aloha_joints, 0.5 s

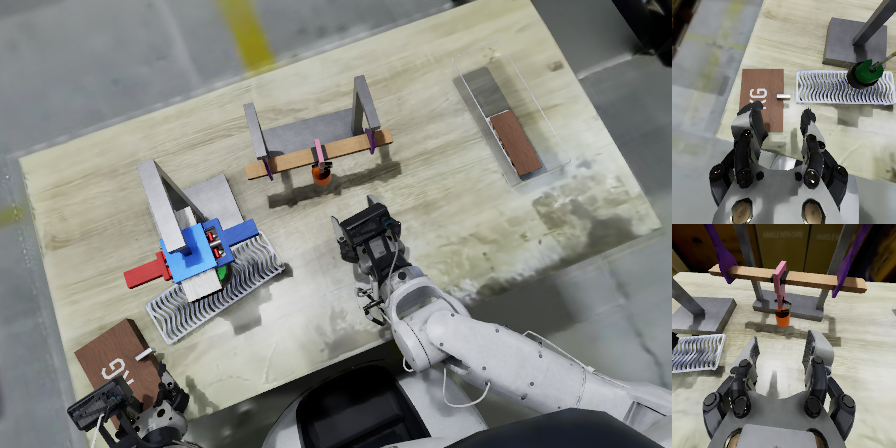R joints 87 61 -126 -112 -72 36 12, 430 -137 105, 95 9 -29, 9 -100 0, 63. L joints -57 65 105 -137 80 38 -36, 307 260 114, 78 16 -60, 20 -98 0, 49. Camera 219 -15 908, 24 -11 -96, -40 -91 0
[-0.997, 1.143, 1.833, -2.388, 1.402, 0.668, -0.635, 0.41, 1.525, 1.067, -2.198, -1.960, -1.254, 0.631, 0.209, 0.52]

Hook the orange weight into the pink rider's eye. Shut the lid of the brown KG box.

done
